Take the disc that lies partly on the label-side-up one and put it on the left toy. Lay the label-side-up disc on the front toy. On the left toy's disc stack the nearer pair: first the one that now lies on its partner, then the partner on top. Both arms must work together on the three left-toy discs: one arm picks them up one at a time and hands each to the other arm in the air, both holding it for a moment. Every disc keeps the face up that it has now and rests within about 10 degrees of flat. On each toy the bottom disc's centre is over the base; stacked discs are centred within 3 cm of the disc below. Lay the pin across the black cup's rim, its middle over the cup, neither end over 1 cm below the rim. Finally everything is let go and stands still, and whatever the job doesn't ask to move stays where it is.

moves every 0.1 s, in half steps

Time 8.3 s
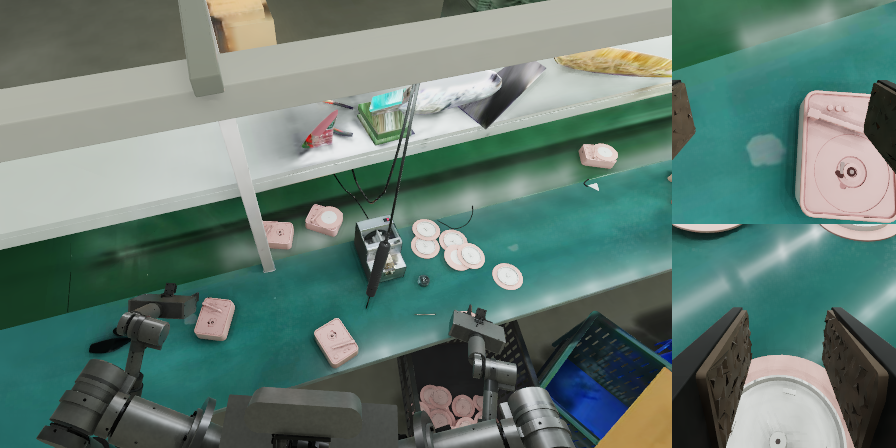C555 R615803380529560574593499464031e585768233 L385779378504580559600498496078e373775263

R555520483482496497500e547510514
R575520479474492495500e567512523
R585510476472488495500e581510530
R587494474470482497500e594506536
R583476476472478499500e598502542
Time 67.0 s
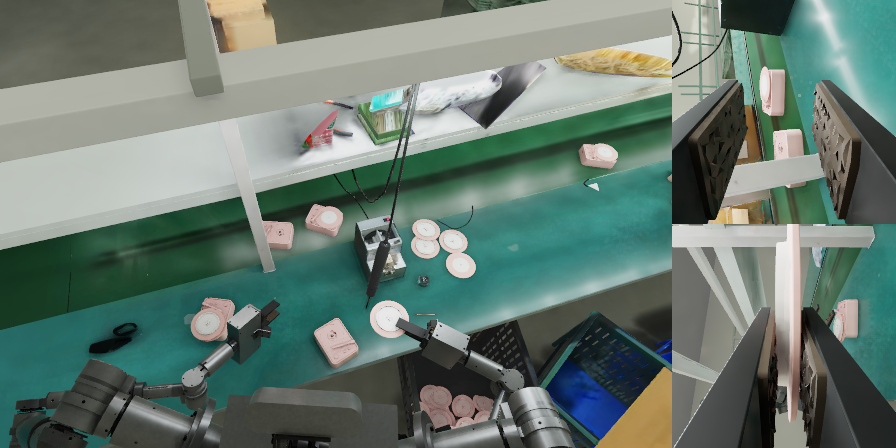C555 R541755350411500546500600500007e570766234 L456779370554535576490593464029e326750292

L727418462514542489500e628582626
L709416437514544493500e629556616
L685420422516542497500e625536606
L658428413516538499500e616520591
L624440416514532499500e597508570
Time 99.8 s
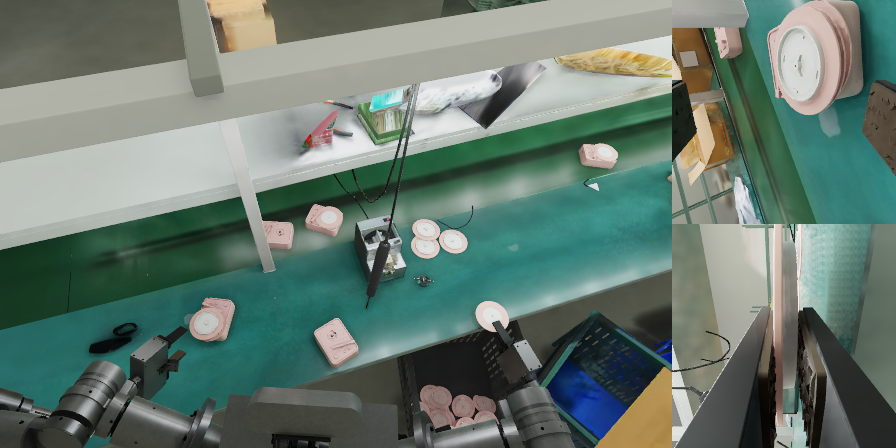C555 R628807372466499594500600500007e583775253 L391782345531555577480583448077e303677290

R495476514e504498490
R495476514e505498488
R492478510
R498488506
hold
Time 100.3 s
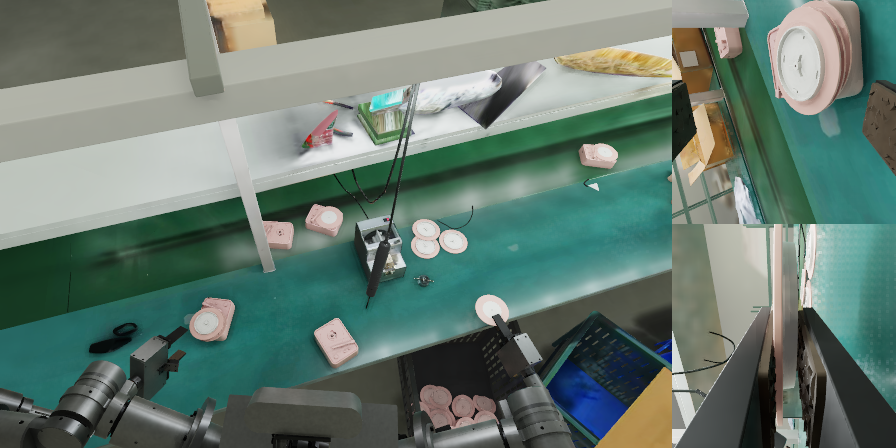C555 R627802375466499594500600501007e583775251 L391782345531555577480583448077e303677290

hold
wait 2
R476496499498494498500e498498494
R412488496492478496500e489492474
R337478485486462495500e478484455
R284470466482452491500e467474437
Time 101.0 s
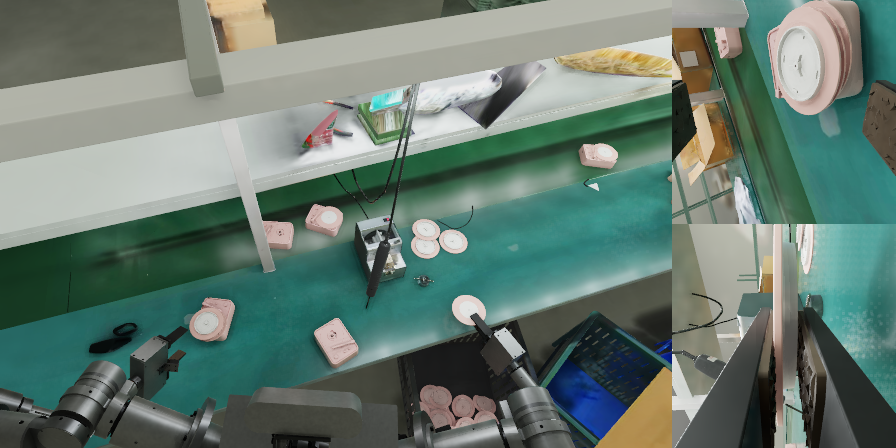C555 R602798373448508585504600493007e580772245 L391782345531555577480583448077e303677290

R253456447482446491500e463468432
R259446431482450491500e461464434
R286440426486458493500e461462438
R339444435492470494500e470468453
R402462458494482496500e481478471
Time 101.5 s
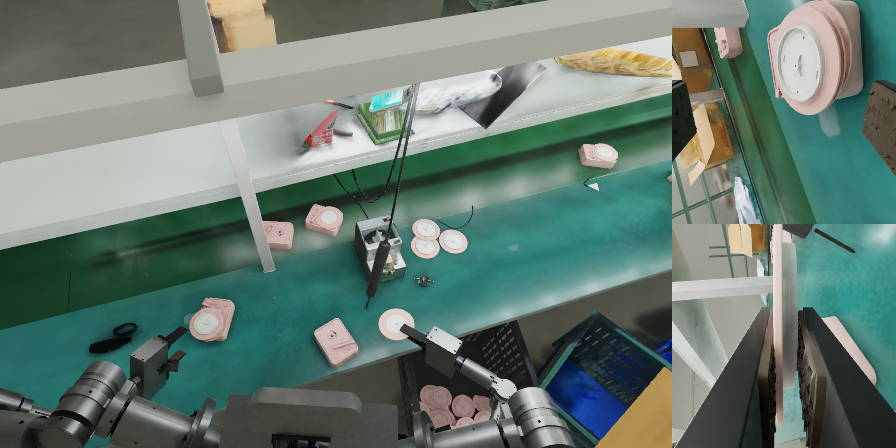C555 R548784356421521558515598484007e571764230 L391782345531555577480583448077e303677290

R465486484498494498500e494492490
R496498496
hold
hold
hold
R472508507498496500500e502506510
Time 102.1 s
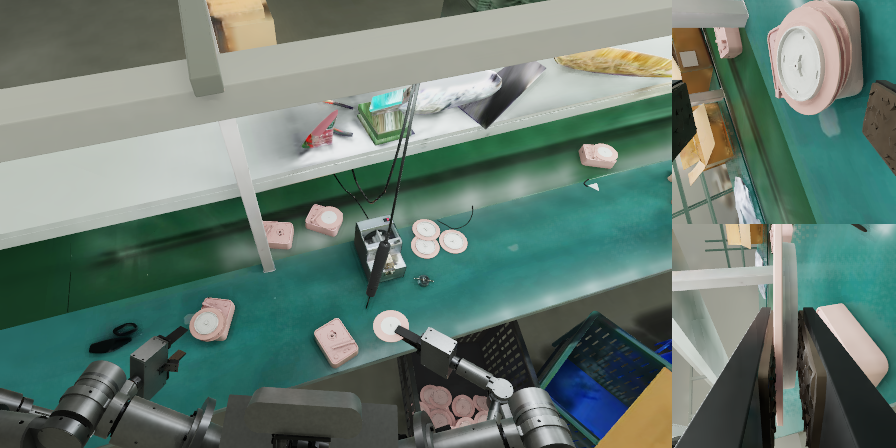C555 R545783355420523556516597483007e570764230 L391782345531555577480583448077e303677290

R407524520496484498500e501518528
R337536527498472494500e498530548
R299536521502466490500e497532558
R310528505503468486500e494528554
R374514496505478488500e496516536
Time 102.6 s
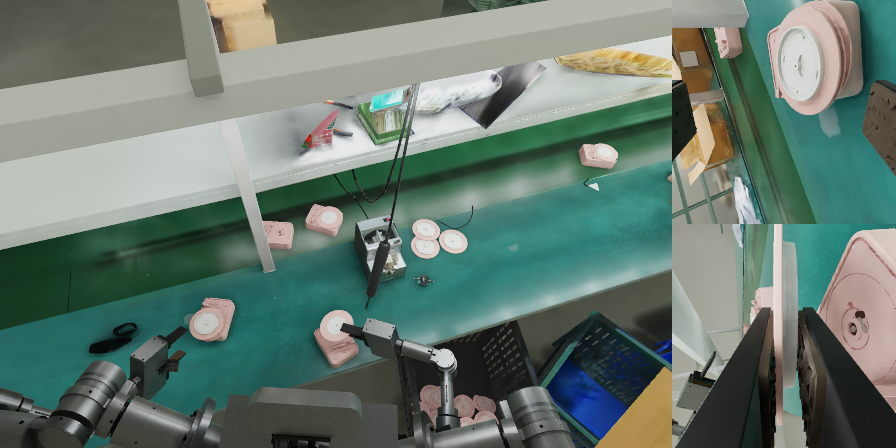C555 R503792359411530535527595488007e570770240 L391782345531555577480583448077e303677290

R450506496504492496500e499506514
R492502500
hold
hold
hold
R504512500
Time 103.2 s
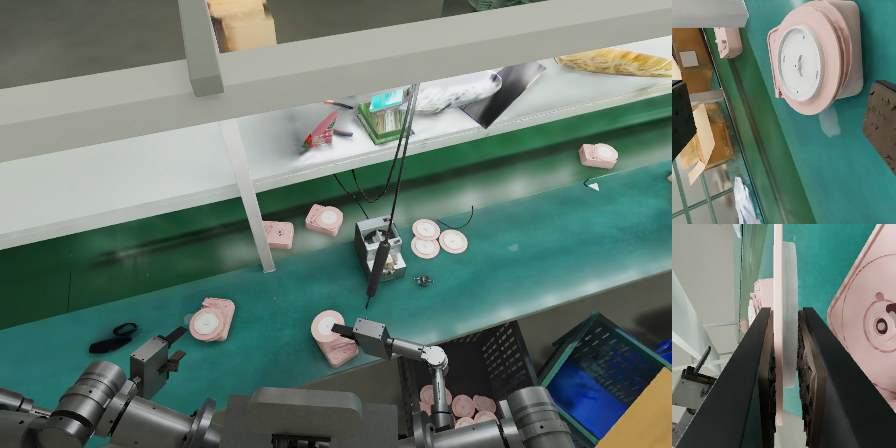C555 R499792358411530534528595489007e570770241 L391782345531555577480583448077e303677290

R506524500
R506526500e546512504
R506526500e556514505
R508530500
R502516500
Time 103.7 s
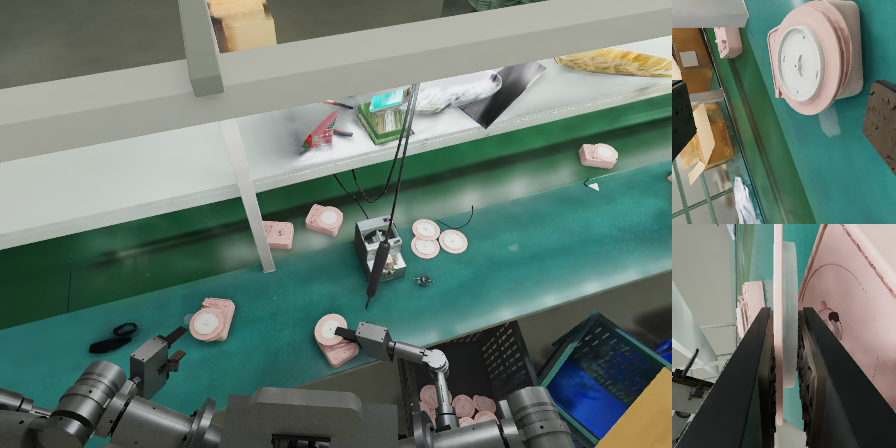C555 R501800359411531534529595489007e577772242 L391782345531555577480583448077e303677290

R498492500498498500523
R496476502498500500523e526506507
R496476502500500500508e528506505
R510490496498498490500
R522498491495500482500
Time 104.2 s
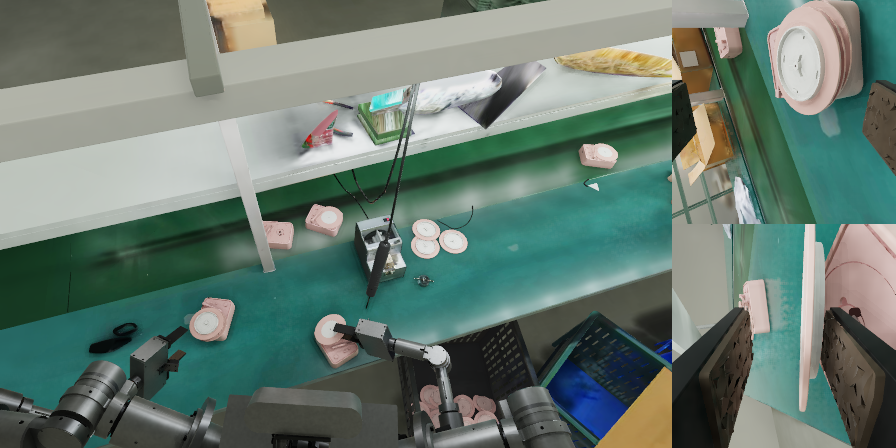C555 R502796358412535533532594487030e582773243 L391782345531555577480583448077e303677290

R528502491495500482500
R522500493495500486500
R522500493495500484500
R524502491493500482500
R526502489493500482500
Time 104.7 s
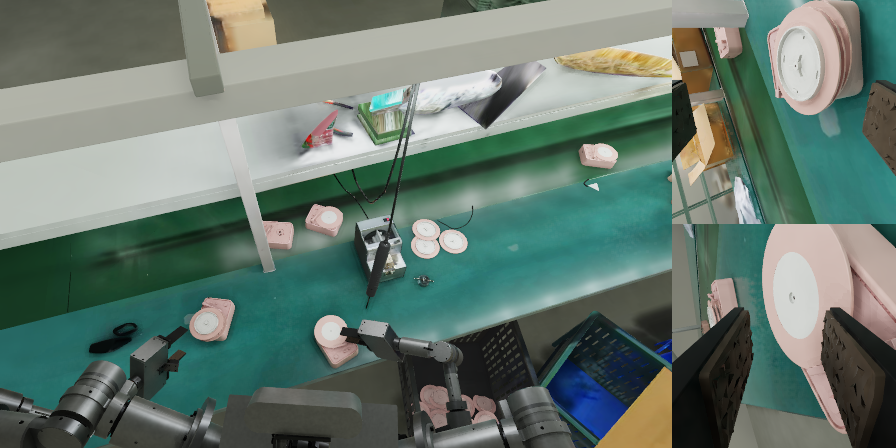C555 R508796355419550530546586481030e585774244 L391782345531555577480583448077e303677290

R522502491495500486500
R516490495500498492540
R516480495500500498540
R516476495500500500529
R514478495500500500508
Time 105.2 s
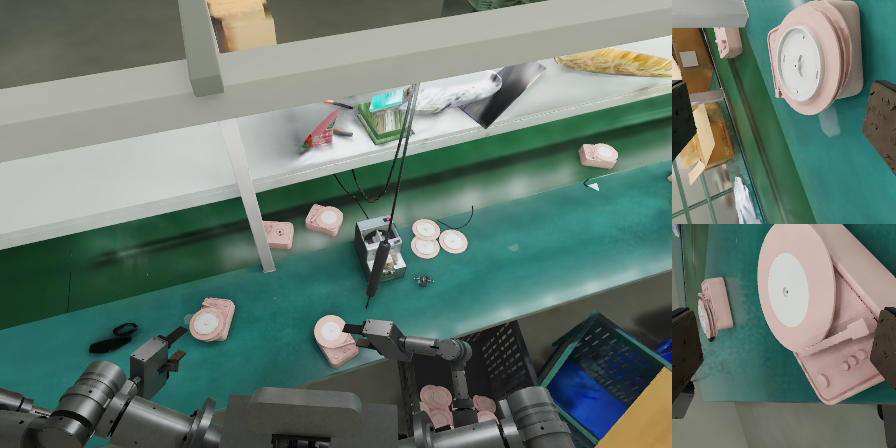C555 R512793354421555529551584480075e587774245 L391782345531555577480583448077e303677290

R514478495
R510482496
R510482496
R514478495
R516476495
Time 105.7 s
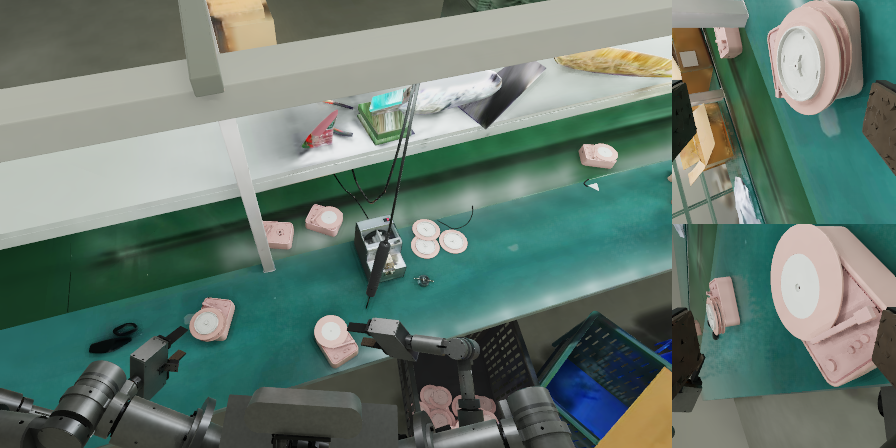C555 R516787353421554529551584480077e589774245 L391782345531555577480583448077e303677290

R514478495
R514478495
R510482496
R504492498
hold
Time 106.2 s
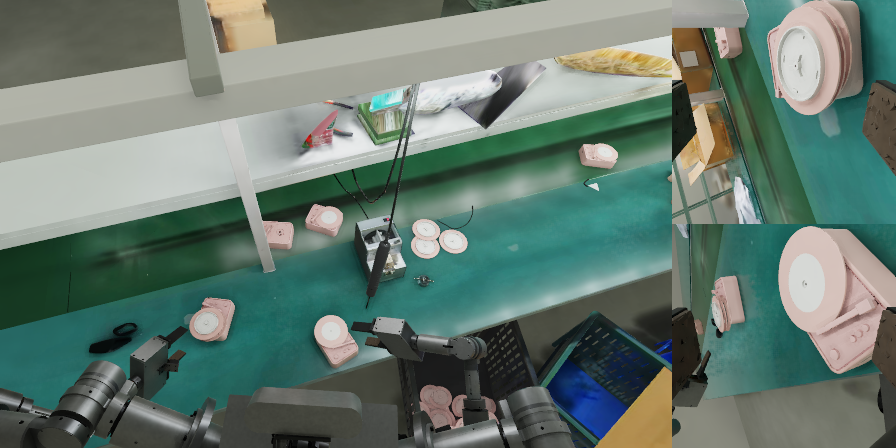C555 R518783352421554529551584480077e590775246 L391782345531555577480583448077e303677290

hold
hold
hold
hold
hold
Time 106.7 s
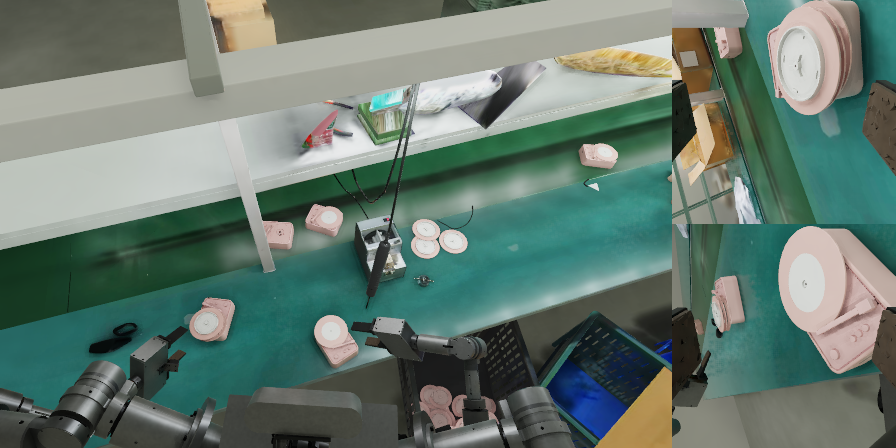C555 R518783352421554529551584480077e590775246 L391782345531555577480583448077e303677290

hold
hold
hold
hold
hold
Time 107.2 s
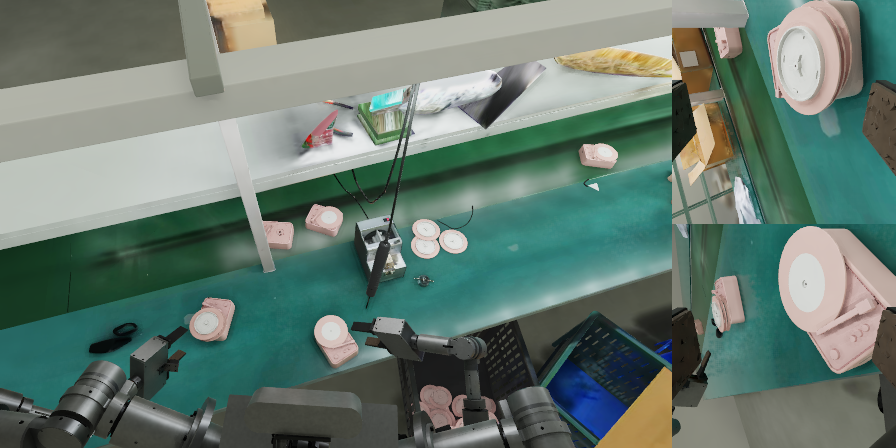C555 R518783352421554529551584480077e590775246 L391782345531555577480583448077e303677290

done
